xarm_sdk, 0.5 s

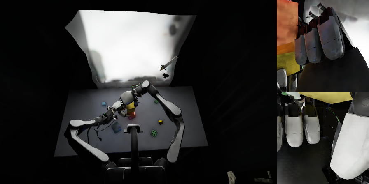R 433 23 176, -55 -8 -83, 14 -99 1, 50, tips 39 111 70, 42 34 77, 26 76 4, 40 74 -8, 53 73 -26. L 434 36 87, -22 -97 -7, 97 -22 -1, 51, tips 35 -111 73, 35 -34 76, 20 -73 12, 33 -72 -2, 47 -71 -15. Camera -119 -6 1283, 53 -3 -85, -6 -100 0
right.set_servo_cartesian([433.2, 22.7, 176.4, 179.7, 33.5, 7.6])
right.set_gripper_position(440)
right.move_thumb(38.7, 110.6, 70.1)
right.move_index(42.1, 34.2, 77.1)
right.move_middle(26.0, 75.8, 4.2)
right.move_ring(39.7, 73.6, -8.3)
right.move_little(53.0, 73.1, -26.1)
left.set_servo_cartesian([434.2, 35.8, 86.6, -174.9, 86.1, 82.2])
left.set_gripper_position(462)
left.move_thumb(35.2, -110.9, 72.5)
left.move_index(35.0, -34.5, 75.7)
left.move_middle(19.9, -72.7, 11.9)
left.move_ring(33.2, -71.7, -2.1)
left.move_little(47.3, -71.2, -15.5)

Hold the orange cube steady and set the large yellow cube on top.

right.set_servo_cartesian([432.2, 23.2, 169.3, 179.9, 33.8, 7.7])
right.set_gripper_position(1)
right.move_index(42.1, 33.8, 77.1)
left.set_servo_cartesian([434.3, 36.0, 86.3, -174.9, 86.1, 82.2])
left.set_gripper_position(412)
left.move_thumb(35.2, -111.2, 72.5)
left.move_index(34.9, -33.7, 75.9)
